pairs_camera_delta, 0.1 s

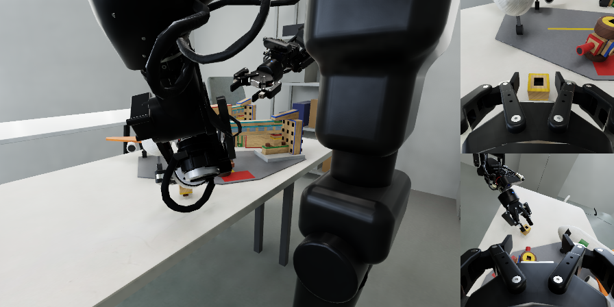R 34 -174 745, -65 59 -48, -76 -47 45, 78. L -116 64 642, -28 24 93, 94 -10 31, 56. Camera 296, 0 -96 -29

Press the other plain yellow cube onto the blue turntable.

R: position x=+0 y=+0 z=+0 grip=+2 | L: position x=+0 y=+3 z=+5 rotation rx=+0.1 ry=+0.1 rz=-0.2 grip=+1
